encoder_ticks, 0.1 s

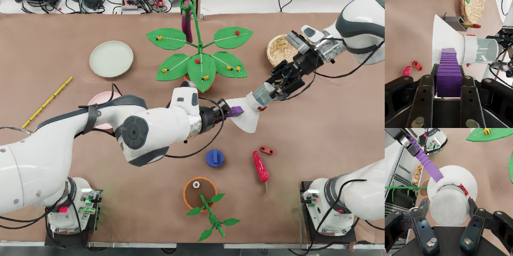R joints 31 -21 -15 -140 48 102 -82, 311 -231 350, -37 70 -61, 88 5 -48, 67. L joints -7 -19 -66 -138 -11 177 -103, 212 -79 372, 42 -61 -67, 39 -54 74, 23. Camera -84 17 1053, 35 1 -94, 0 -100 -1
2402,1815,1875,450,2597,3209,1120,67,1967,1832,1294,472,1919,4065,882,23

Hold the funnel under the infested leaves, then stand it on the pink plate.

2400,1825,1873,457,2593,3204,1122,80,1967,1830,1293,474,1917,4069,879,0
